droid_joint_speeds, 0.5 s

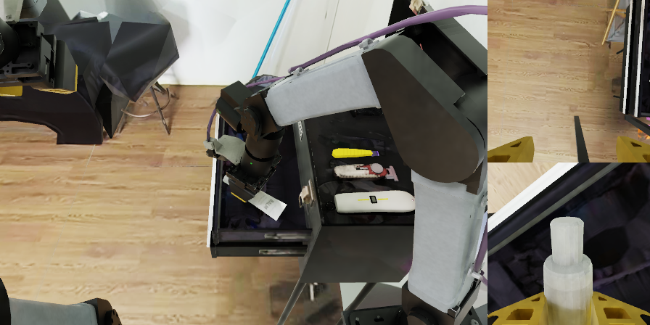R joints 35 113 69 -38 -7 -15, 293 3 6, 4 18 -98, 78 -62 -8, 23. L joints 12 78 97 -83 6 11, 276 271 305, 44 -1 -90, -1 -100 0, 52. Camera -79 45 563, 62 -6 -78, -10 -100 0

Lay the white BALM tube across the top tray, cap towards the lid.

[0.02, -0.06, 0.21, -0.24, 0.06, 0.40, 0.81, 0.00, 0.00, 0.00, 0.00, 0.00, 0.00, 0.44]
